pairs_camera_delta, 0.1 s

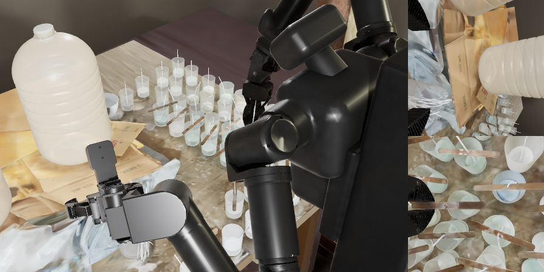R 153 -30 1620, -9 86 50, 88 30 -37, 10. L -228 132 1121, -33 -2 94, 92 -24 31, 105. Camera 1114, 0 -79 -62

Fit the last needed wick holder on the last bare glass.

R: position x=+0 y=+4 z=+1 rotation rx=-0.1 ry=+0.1 rz=-0.1 grip=-3
